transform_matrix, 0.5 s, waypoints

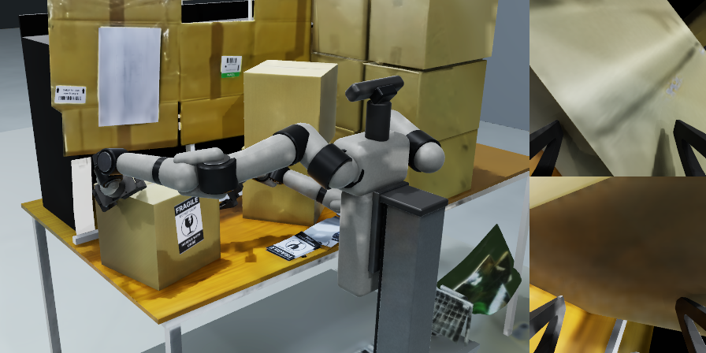R 497 174 169, 23 87 -45, 37 35 86, 89. L 485 432 255, 52 -68 -52, -46 -74 49, 90. Camera -981 1166 885, 72 -60 -34, -64 -77 0
right matrix: -0.900 0.372 0.226 0.497 0.361 0.346 0.866 0.174 0.244 0.861 -0.446 0.169; gripper: 0.089
left matrix: 0.714 -0.465 0.524 0.485 0.017 -0.736 -0.676 0.432 0.700 0.492 -0.518 0.255; gripper: 0.090

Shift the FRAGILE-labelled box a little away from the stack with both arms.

right matrix: -0.910 0.352 0.218 0.494 0.340 0.338 0.877 0.182 0.236 0.873 -0.427 0.179
left matrix: 0.713 -0.481 0.510 0.485 0.019 -0.714 -0.699 0.423 0.701 0.508 -0.501 0.253; gripper: 0.089
